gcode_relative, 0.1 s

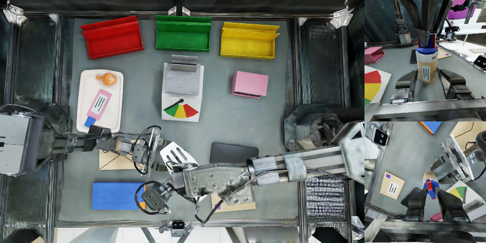R -90 -18 128, -2 5 -100, 79 61 2, 18. L -85 -5 49, -26 -96 -12, -97 26 1, 53. Camera -10 -1 705, 7 -2 -100, 0 -100 2

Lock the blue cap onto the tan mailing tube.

T1 G91 G1 X-0.4 Y-0.3 Z-0.2 A-0.1 B0.2 C-3.4 S0.0
T2 G91 G1 X0.0 Y0.0 Z0.0 A0.0 B0.0 C0.0 S39.9
